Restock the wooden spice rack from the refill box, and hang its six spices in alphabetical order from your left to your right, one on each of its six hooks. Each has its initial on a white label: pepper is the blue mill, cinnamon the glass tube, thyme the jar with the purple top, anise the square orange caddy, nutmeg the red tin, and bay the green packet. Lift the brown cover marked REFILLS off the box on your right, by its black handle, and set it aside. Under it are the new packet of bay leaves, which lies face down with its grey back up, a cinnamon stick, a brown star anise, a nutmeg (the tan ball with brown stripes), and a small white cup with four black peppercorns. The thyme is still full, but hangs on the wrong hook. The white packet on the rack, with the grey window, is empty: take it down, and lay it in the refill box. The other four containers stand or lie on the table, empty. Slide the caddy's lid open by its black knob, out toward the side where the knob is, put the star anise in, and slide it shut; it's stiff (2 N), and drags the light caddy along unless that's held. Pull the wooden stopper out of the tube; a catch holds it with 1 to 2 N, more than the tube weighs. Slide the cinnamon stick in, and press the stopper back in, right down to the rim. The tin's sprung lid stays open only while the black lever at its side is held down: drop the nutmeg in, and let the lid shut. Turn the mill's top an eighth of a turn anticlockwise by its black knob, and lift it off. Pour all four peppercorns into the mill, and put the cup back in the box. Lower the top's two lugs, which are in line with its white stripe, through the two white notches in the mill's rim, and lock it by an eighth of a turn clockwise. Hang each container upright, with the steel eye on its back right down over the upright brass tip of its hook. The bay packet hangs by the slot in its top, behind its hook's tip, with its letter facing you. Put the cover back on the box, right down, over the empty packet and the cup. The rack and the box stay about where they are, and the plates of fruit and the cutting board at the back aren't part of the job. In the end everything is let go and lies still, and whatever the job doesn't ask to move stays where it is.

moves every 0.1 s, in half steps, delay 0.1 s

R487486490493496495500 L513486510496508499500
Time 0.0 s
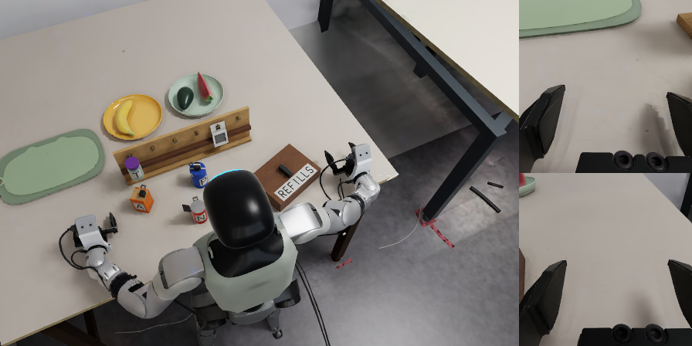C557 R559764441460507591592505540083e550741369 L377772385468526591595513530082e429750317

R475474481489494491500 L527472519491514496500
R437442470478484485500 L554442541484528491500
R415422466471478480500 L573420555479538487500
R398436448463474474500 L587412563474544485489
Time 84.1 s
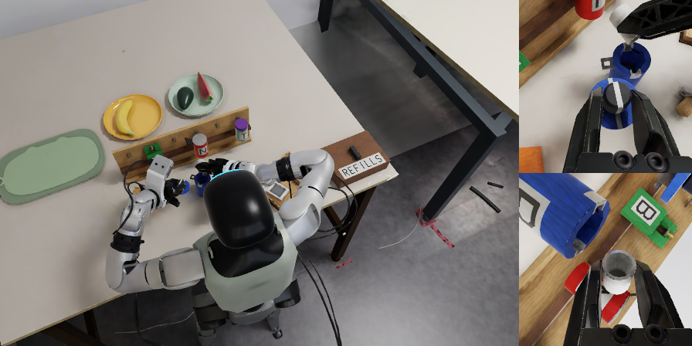C557 R454753415419545538445420478024e534719394 L443749399542559569586499449021e417737330

R506484507447528530490
R512484507449528531490
R520482510449530531490
R540480514452532533490
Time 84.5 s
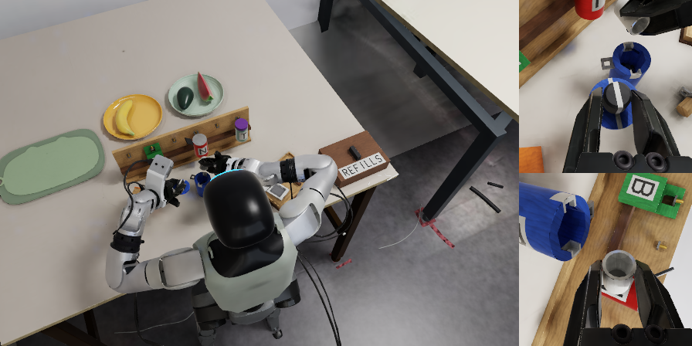C557 R455752416419544538456411510024e537721393 L443749399542559569586499449021e417737330

R553478517456534534490
R565480520460534536490
R568480519461534538490e556510453
R572484520462534541490e554508451
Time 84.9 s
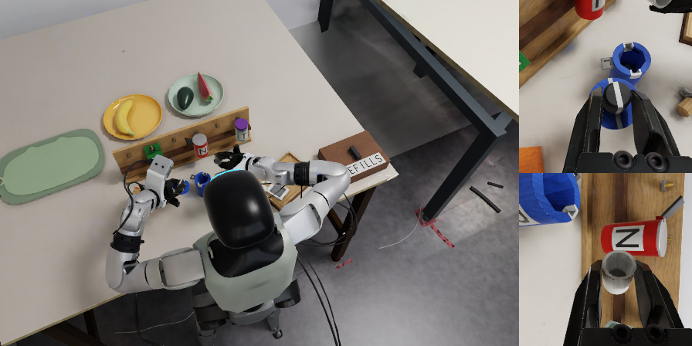C557 R468751421422541546482414547024e546723386 L443749399542559569586499449021e417737330

R569482521464536541490
R570484524465536540490
R572490525463536539490
R576496526463536539490
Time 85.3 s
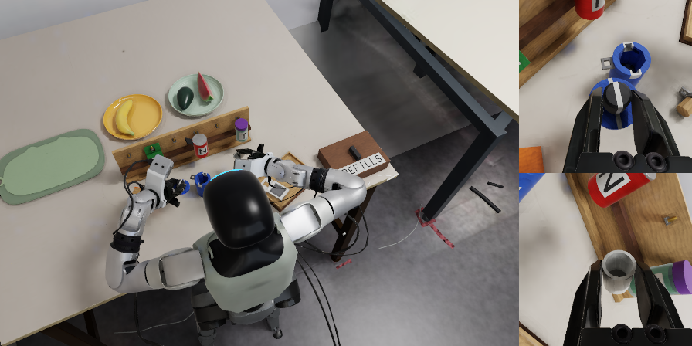C557 R482751425426537556514427567024e555723378 L443749399542559569586499449021e417737330

R577498529463538539490
R577502529463538539490
R579504530465540540490
R581514529463540539490
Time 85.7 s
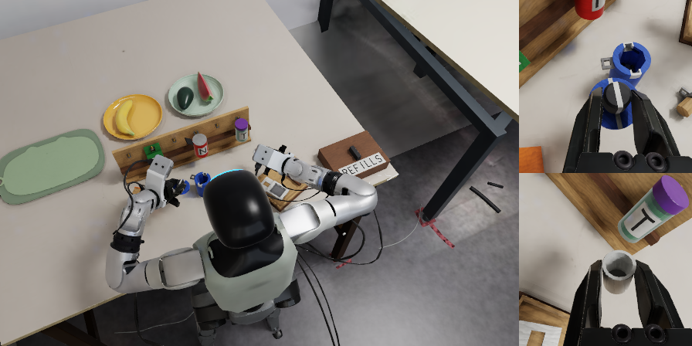C557 R496754429433537564544450575024e560721372 L443749399542559569586499449021e417737330

R580520530463540539490
R580532530463538537490e507520477
R581540529463538537490
R572544525470534531490
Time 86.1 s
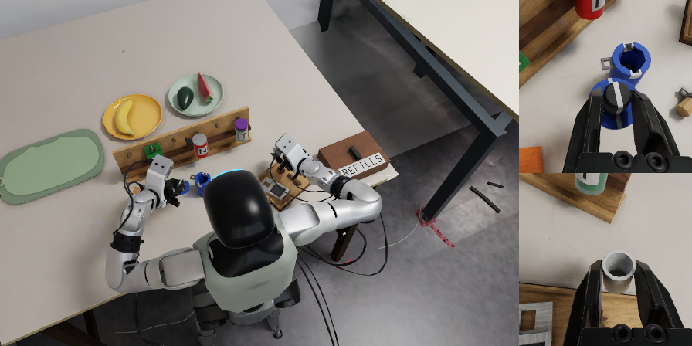C557 R511760434441540570569480569024e562722367 L443749399542559569586499449021e417737330

R563542521474530526490
R540542512482518517490
R527542507490510509490
R513540501496504505490
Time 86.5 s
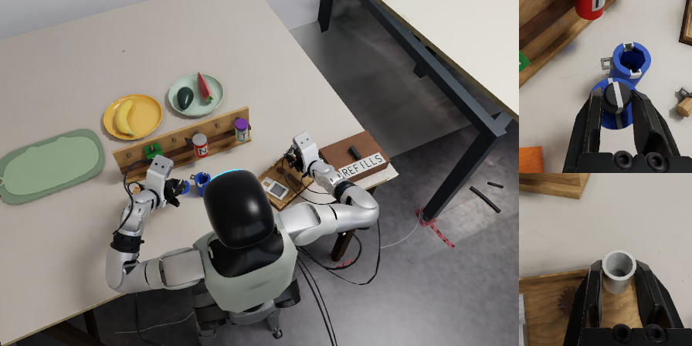C557 R520766437447542574581499559024e561726366 L443749399542559569586499449021e417737330

R508540497
R503524497
R503512497
R501504496
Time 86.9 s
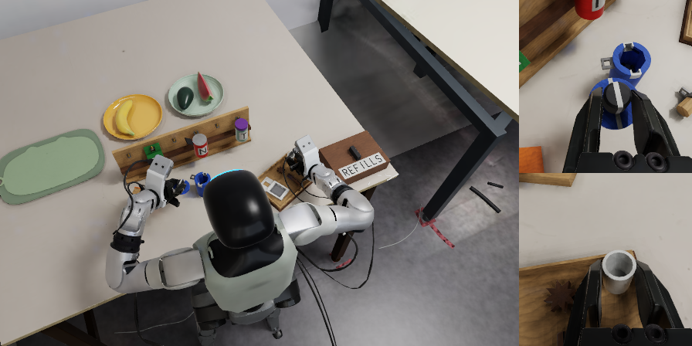C557 R521772438448542574582502557024e559731366 L443749399542559569586499449021e417737330

R500504494
R500504494
R500504496
R500504496
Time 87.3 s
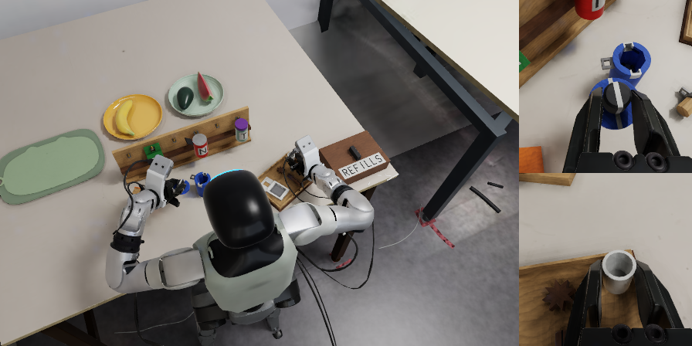C557 R521772438448542574582502557024e559731366 L443749399542559569586499449021e417737330

R500504496
R500502496
hold
hold
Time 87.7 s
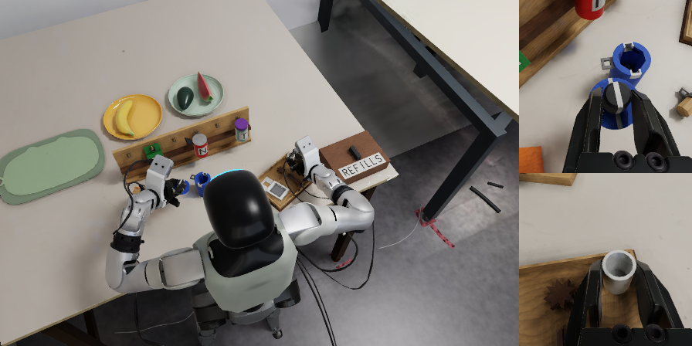C557 R521772438447541574582502557024e559731366 L443749399542559569586499449021e417737330

hold
hold
R500502500499500497517
R502502501499500497517
R502500501500500500514
